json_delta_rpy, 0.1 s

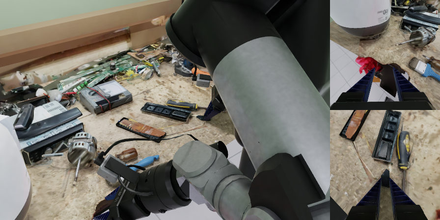R 256 -139 12, 41 31 -86, 61 -79 0, 24. L 172 348 59, 71 39 -59, 47 -88 -1, 55. Camera -225 549 637, 57 -58 -59, -71 -70 0

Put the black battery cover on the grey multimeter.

{"right": {"position": {"x": -2.1, "y": -3.7, "z": 10.6}, "rotation": {"roll": -0.5, "pitch": 0.5, "yaw": -0.1}, "grip": 0.00}, "left": {"grip": 0.55}}
